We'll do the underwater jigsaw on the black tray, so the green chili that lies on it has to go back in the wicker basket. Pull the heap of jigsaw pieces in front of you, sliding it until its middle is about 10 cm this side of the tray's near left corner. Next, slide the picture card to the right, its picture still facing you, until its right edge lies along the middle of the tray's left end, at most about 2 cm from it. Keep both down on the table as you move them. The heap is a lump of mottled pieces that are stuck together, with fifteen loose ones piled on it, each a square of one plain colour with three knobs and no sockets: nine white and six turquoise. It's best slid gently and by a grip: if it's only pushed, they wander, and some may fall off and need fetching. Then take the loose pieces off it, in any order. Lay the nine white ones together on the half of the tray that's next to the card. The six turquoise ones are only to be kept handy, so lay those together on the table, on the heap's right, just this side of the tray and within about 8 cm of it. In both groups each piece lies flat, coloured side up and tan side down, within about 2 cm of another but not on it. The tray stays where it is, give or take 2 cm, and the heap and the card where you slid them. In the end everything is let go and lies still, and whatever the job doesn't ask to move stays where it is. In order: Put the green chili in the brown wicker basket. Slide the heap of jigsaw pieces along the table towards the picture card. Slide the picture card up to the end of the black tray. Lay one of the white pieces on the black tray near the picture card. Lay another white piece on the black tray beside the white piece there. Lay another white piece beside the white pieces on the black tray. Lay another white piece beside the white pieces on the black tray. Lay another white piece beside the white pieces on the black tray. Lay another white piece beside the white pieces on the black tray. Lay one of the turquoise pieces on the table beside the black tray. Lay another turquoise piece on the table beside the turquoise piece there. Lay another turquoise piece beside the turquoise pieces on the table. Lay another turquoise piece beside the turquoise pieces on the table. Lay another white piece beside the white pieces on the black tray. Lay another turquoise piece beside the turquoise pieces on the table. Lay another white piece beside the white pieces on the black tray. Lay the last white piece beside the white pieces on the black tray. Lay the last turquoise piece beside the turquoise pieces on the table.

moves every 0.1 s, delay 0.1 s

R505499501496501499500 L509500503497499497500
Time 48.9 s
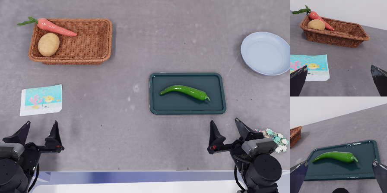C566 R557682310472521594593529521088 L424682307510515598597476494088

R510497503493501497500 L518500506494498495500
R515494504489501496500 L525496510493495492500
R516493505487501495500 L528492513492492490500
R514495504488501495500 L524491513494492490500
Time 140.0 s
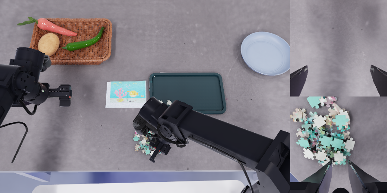C566 R514704301498600503551499586022 L428677325499596529600500503087

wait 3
R500504500
R500507501
R499508501
R498509502
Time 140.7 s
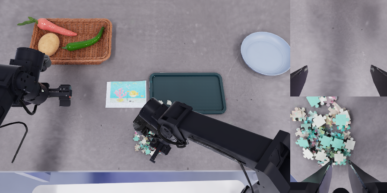C566 R514705301498600503551499586022 L428677325499596529600500503087

R498507502
R499506502
R499506501
R499505501
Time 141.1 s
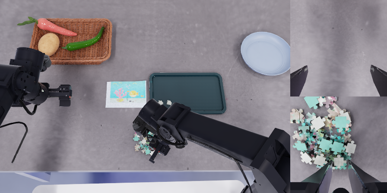C566 R514707302498600503551499586022 L428677325499596529600500503087

R499503501
R500502501
R500502501
hold
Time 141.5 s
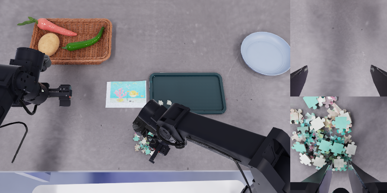C566 R514708302498600503551499586022 L428677325499596529600500503087

hold
hold
hold
R500500500500499500495
R500500500500499500495
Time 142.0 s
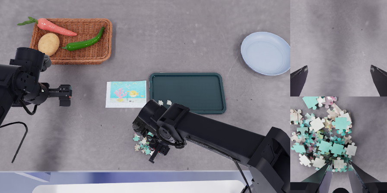C566 R514708302498600503550499586021 L428677325499596529600500503087

R500500500500499500495
R500500500500500500495
R500500500500500500495
hold
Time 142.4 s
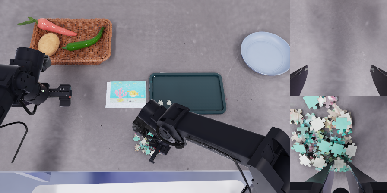C566 R514708302498600503550499587016 L428677325499596529600500503087

R500500500500500500509
R500497499
R500494499
R500495500
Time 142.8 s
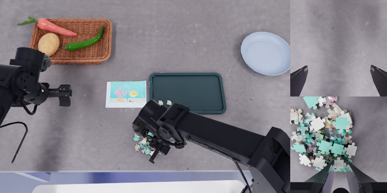C566 R514708302498600503550499587016 L428677325499596529600500503087

R500496500
R501498500
R501498500
R500498500
R500498499
hold
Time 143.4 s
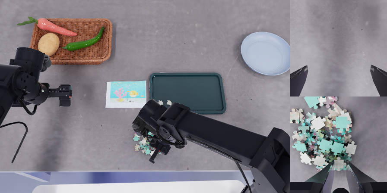C566 R514707302498600503550499587016 L428677325499596529600500503087

hold
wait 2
R500495500
R500492500
R505492511500497500500
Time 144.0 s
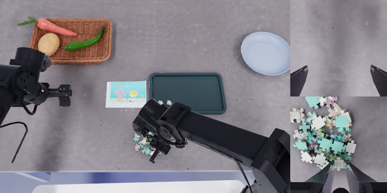C566 R514705302497600503550499587016 L428677325499596529600500503087

R510495520499494499500
R514498529498492498500
R515501531498489498500
R515501533498488498500
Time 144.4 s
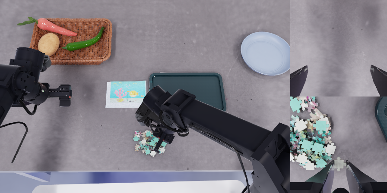C566 R518703312499600503543498590016 L428677325499596529600500503087

R509502520498491499500
R509502520498492499500
R511503525497490498500
R514503532498490498500
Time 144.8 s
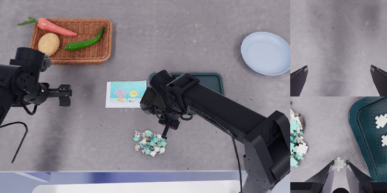C566 R521703321500600502534498594016 L428677325499596529600500503087

R511503520498492499500
R509505515498493499500
R508507515497493499500
R508508515498494499500
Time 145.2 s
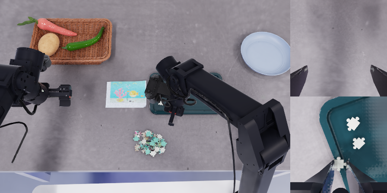C566 R524704332502600501525498597016 L428677325499596529600500503087

R507507511498495499500
R505506509498496499500
R504506507498496499500
R504505505498497499500
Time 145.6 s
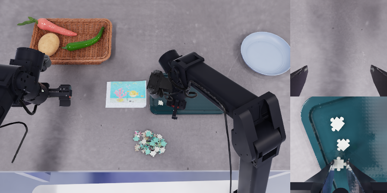C566 R526706337503600501520499598016 L428677325499596529600500503087

R503504502
R502506502
R502508502498499500500
R503509503498498500500
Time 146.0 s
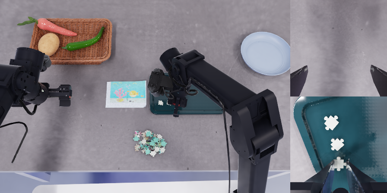C566 R527706338503600500518499598016 L428677325499596529600500503087

R502507502
R500505501499499500514
R499503500499500500505
R499503499
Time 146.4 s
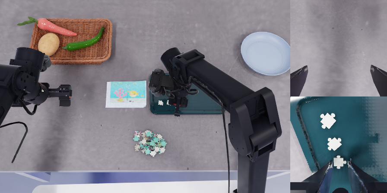C566 R528708339504600499517500599025 L428677325499596529600500503087

R499503499
R500503499
R500503499
hold
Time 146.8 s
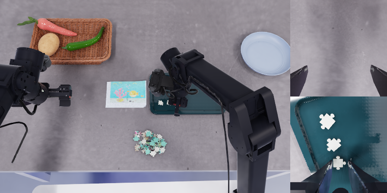C566 R528708339504600499517500599022 L428677325499596529600500503087

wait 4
R499496499
R499492499
R495490491502498500500
R491490482505496499500
R486492473507494498500
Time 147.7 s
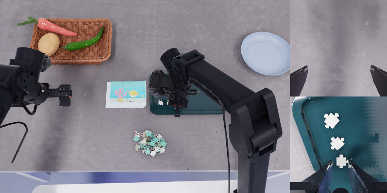C566 R527707336504600499516500599022 L428677325499596529600500503087

R484494471509494497500
R485495473509495497500
R485495473509495497500
R484496472509495498500
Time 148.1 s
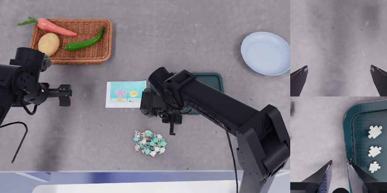C566 R521705324507599508506492599022 L428677325499596529600500503087

R485496473509495498500
R484496473509495498500
R485496472510495497500
R485495472510495497500
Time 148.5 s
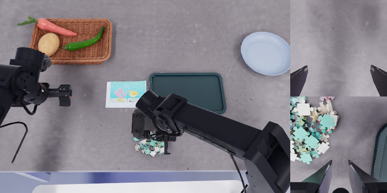C566 R515705309509598519495481598022 L428677325499596529600500503087

R485495474509496498500
R487496478508497499500
R490496482507497499500
R492496487507498499500
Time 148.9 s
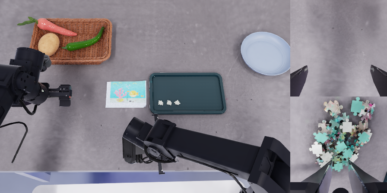C566 R510705299509596526488475596022 L428677325499596529600500503087

R493496490506499499500
R495496492505499500500
R497496494504500500500
R497496496504500500500
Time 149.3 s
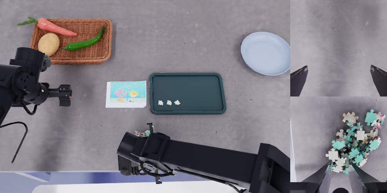C566 R508704294509595531484471594022 L428677325499596529600500503087

R497496496504500500500
R498497496504499499500
R498497496503499499500
R499497497503500499500
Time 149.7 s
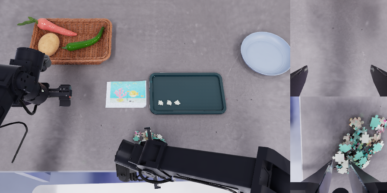C566 R506704291509594533483468593022 L428677325499596529600500503087

R500498500
R500497502
R500497503
R500497503
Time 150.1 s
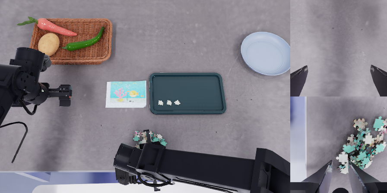C566 R506704290509594534482468593022 L428677325499596529600500503087

R500497503
R500497503
R500498503
R500498502
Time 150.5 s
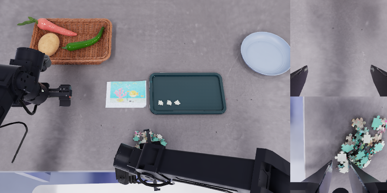C566 R506704291509593535482467593022 L428677325499596529600500503087

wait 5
R500504501
R500507502
R500509502
R501510502
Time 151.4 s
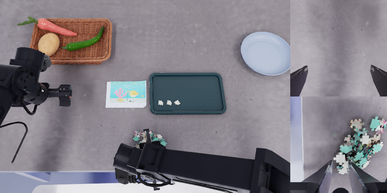C566 R506705291509593536483466592022 L428677325499596529600500503087

R501508502
R501507502
R501507502
R501506502
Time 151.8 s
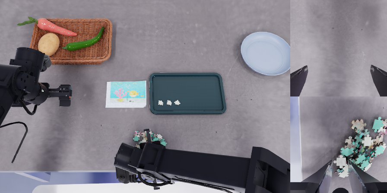C566 R506707292509593536483466592022 L428677325499596529600500503087

R500504501
R500503501
R500503500
R500503500
R500503500
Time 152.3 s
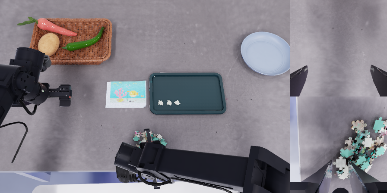C566 R506707292509593536483466592022 L428677325499596529600500503087

R501502500
hold
hold
hold
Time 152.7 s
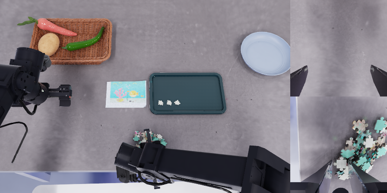C566 R506708292509593536482466592022 L428677325499596529600500503087

hold
R500500500501500500495
R500500500501500500495
R500500500501500500495
R499500500500501500495
R500500500500501500495
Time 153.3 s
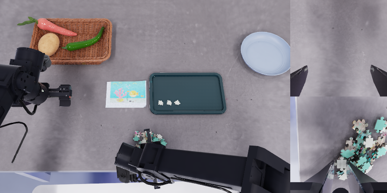C566 R506708292509593536482466592016 L428677325499596529600500503087

hold
R500500500500500500509
hold
R500497499
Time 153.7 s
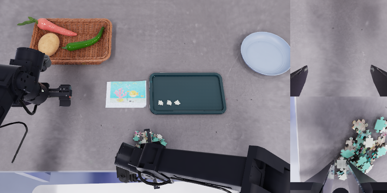C566 R506708292509593536483466592016 L428677325499596529600500503087

R499494498
R500494498
R500496499
hold
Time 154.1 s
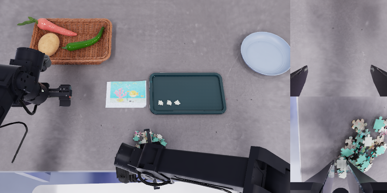C566 R506707292510593536483466592016 L428677325499596529600500503087

hold
hold
R499495499
R499492497
R501492507499501501500
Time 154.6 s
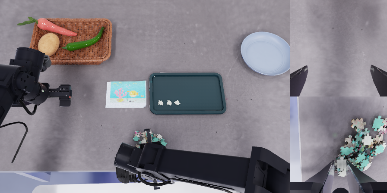C566 R506705291509593536483466592016 L428677325499596529600500503087

R504494518497502501500
R506497530495503502500
R506500534493503502500
R505502531493502502500
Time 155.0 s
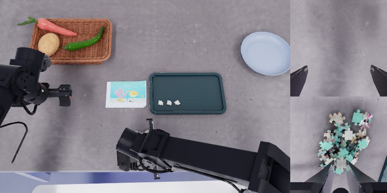C566 R507703300509594533488468594016 L428677325499596529600500503087

R505502530493502502500
R505502532492502502500
R505503531493502502500
R505503530493502502500
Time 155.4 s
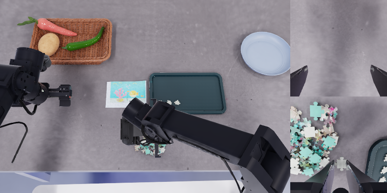C566 R509703316508597525495475597016 L428677325499596529600500503087

R505503531492502502500
R505503530492502502500
R506504530492502502500
R505504529492502502500
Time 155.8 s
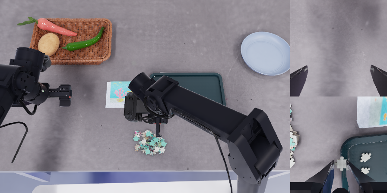C566 R511703329507598517500483598016 L428677325499596529600500503087

R505504527492502502500
R503504515494501501500
R502507510495500501500
R501509510495500502500
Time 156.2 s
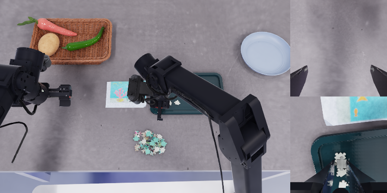C566 R512703337507599512504487599016 L428677325499596529600500503087

R501509511495500502500
R503508510495501502500
R501507506496500501500
R500507504496500501500
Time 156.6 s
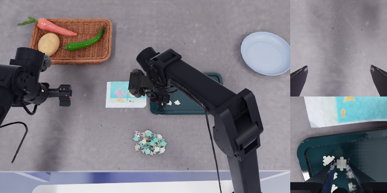C566 R513705343506599509506491599016 L428677325499596529600500503087

R500506504496500501500
R500505502497500501500
R500507500497500501500
R499509500497499501500
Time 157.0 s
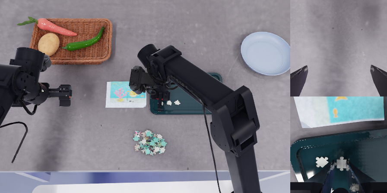C566 R513706345506600507507492599016 L428677325499596529600500503087

R499509500497499501500
R499507500498499502514
R499504499498499502505
R498504498
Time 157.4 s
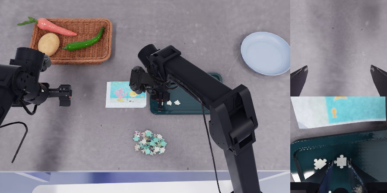C566 R513708345506600506507494600023 L428677325499596529600500503087

R499504498
R499504498
R499503499
R500502499
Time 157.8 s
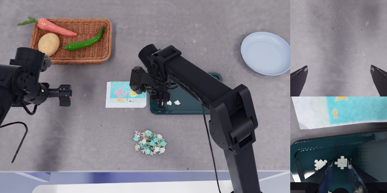C566 R513708345505600505506495600022 L428677325499596529600500503087

hold
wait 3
R500496500
R500492500
R498491491500502500500
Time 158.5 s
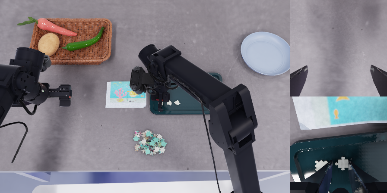C566 R513708345504600504506495600022 L428677325499596529600500503087

R498492481499503501500
R496493470497505502500
R493494464497506503500
R494495469497506503500
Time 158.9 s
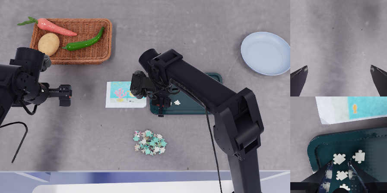C566 R513706335504600500510500599022 L428677325499596529600500503087

R494495469498506503500
R494496467498506503500
R495496470498506503500
R493496469498506503500
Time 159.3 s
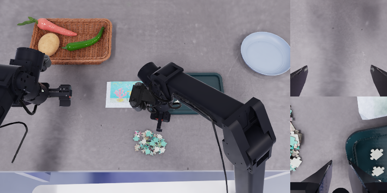C566 R512705322501600496516504599022 L428677325499596529600500503087

R493496466498507503500
R495496470498506503500
R494496472498505503500
R495497476498505503500
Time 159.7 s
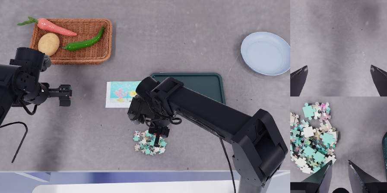C566 R511704310498600492522509597022 L428677325499596529600500503087

R496497479499505502500
R496497482499504502500
R496497486500504502500
R497497489500503502500
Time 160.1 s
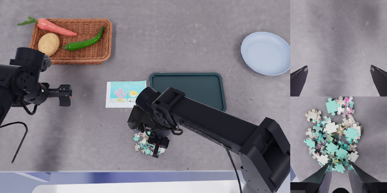C566 R511704303496599489526511596022 L428677325499596529600500503087

R497497492
R497498493500502501500
R498498493
R498497493500502501500
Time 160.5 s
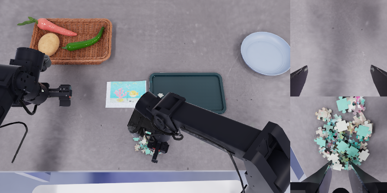C566 R510704299495599488528513595022 L428677325499596529600500503087

R498497493
R498498496
R498498499
R498498501
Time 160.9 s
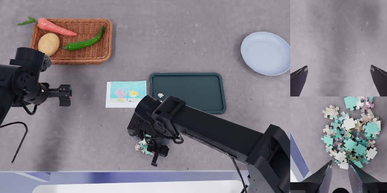C566 R510704297495599487529514595022 L428677325499596529600500503087

R499498501
R499498501
R499498501
hold
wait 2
